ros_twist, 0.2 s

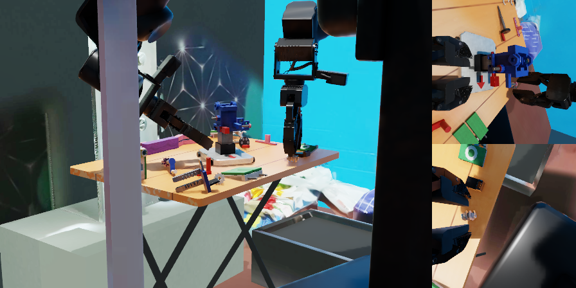R 251 -108 28, 0 -1 -100, -55 83 0, 35. L 368 76 51, -26 -77 -58, -95 32 0, 20. Camera -696 858 311, 78 -60 -20, -61 -79 0

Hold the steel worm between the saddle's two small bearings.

right_twist: {linear: {x: -0.001, y: 0.000, z: -0.015}, angular: {x: 0.00, y: 0.00, z: 0.00}}
right_gripper: {position: 0.034}
left_twist: {linear: {x: 0.000, y: 0.000, z: 0.000}, angular: {x: 0.00, y: 0.00, z: 0.00}}
left_gripper: {position: 0.020}
